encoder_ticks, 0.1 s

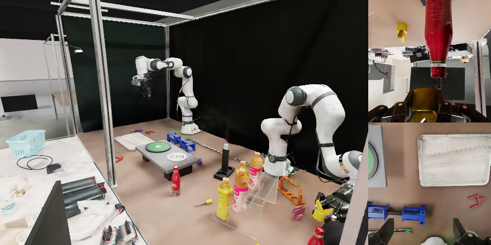R joints 8 -1 1 -93 -1 83 6, 502 -445 448, -15 -4 -99, 4 -100 3, 87. L joints 54 28 7 -112 -96 109 -44, 512 1000 217, 95 -19 -24, 19 98 -3, 39. Camera 1284 1222 755, -56 -78 -28, -82 58 0
2144,2036,2060,995,2035,2994,2113,87,2660,2363,2131,775,957,3288,1551,39

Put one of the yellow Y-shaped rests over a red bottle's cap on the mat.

2144,2036,2060,995,2035,2994,2113,87,2664,2400,2125,810,926,3289,1568,0
